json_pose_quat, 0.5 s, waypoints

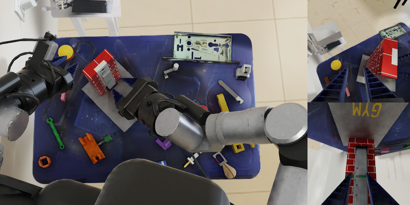R 341 157 138, 34 64 -69, -91 42 -6, 35. L 353 286 217, 72 -20 -66, -21 -97 7, 35. Camera 138 -1 1166, 18 5 -98, 28 -96 0
{"right": {"position": [0.341, 0.157, 0.138], "rotation": [0.346, -0.506, 0.767, 0.191], "gripper": 0.035}, "left": {"position": [0.353, 0.286, 0.217], "rotation": [0.074, 0.908, -0.084, 0.403], "gripper": 0.035}}

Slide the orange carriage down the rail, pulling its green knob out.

{"right": {"position": [0.374, 0.041, 0.165], "rotation": [0.441, -0.683, 0.567, 0.134]}, "left": {"position": [0.221, 0.225, 0.109], "rotation": [0.089, 0.918, -0.274, 0.273], "gripper": 0.034}}
